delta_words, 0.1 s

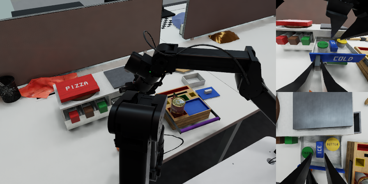R -11 514 577, -34 87 35, 88 17 44, 33. L -33 562 491, -45 20 87, 89 0 46, 12. Camera 631, 0 65 76, 100 0 0

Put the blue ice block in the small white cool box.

R left 1 down 14 near 1 tipaway 0 open 1 L tipaway 0 close 12
